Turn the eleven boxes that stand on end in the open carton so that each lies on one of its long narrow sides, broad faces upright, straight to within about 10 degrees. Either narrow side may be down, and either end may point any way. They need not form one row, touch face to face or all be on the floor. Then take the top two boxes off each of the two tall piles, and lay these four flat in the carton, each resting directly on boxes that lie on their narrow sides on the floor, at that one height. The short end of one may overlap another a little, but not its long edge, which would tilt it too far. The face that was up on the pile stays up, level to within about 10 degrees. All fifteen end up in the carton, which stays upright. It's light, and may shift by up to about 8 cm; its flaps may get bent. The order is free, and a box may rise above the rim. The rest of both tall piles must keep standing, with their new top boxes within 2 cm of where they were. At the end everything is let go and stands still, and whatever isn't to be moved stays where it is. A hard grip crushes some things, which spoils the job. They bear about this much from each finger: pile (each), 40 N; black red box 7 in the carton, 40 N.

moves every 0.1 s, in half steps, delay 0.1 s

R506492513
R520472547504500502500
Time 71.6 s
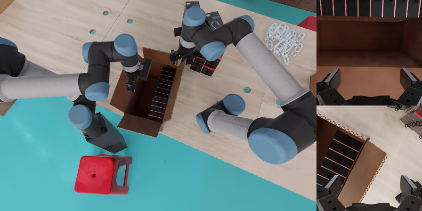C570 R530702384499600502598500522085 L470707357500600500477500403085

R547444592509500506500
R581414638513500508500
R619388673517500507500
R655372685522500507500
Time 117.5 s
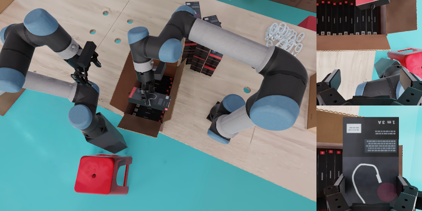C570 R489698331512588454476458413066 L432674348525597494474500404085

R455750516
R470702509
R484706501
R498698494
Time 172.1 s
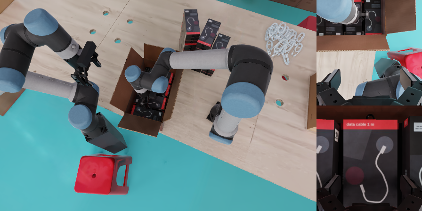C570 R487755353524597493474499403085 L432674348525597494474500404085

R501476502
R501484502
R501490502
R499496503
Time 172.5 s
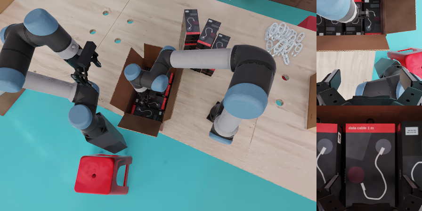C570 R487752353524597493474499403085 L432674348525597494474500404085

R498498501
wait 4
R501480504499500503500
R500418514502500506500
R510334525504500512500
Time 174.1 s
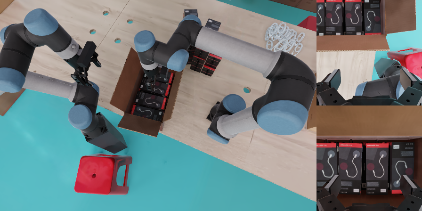C570 R496704357512599496474499403085 L432674348525597494474500404085

R512476499
R506488498
R504494499
hold
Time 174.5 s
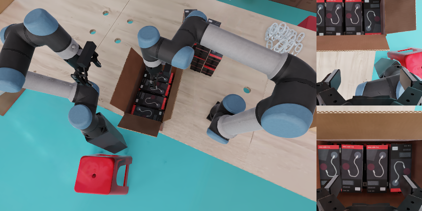C570 R498699357510599497474500403085 L432674348525597494474500404085

hold
hold
hold
hold
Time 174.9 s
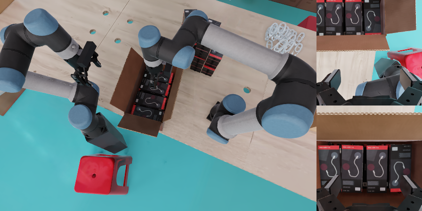C570 R498699357510599497474499403085 L432674348525597494474500404085

hold
hold
hold
hold
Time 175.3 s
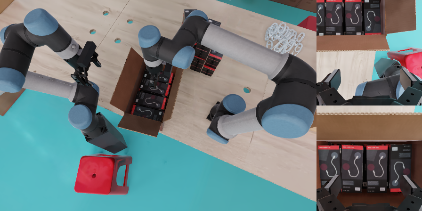C570 R498699357510599497474499403085 L432674348525597494474500404085

hold
hold
hold
hold
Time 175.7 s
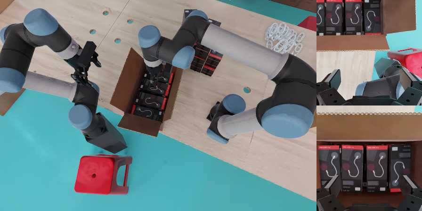C570 R498699357510599497474499403085 L432674348525597494474500404085

hold
hold
hold
hold
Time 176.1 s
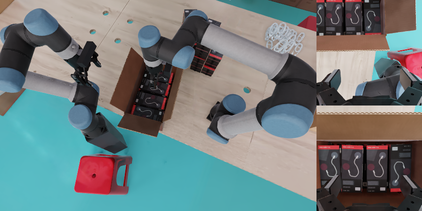C570 R498699357510599497474499403085 L432674348525597494474500404085

done
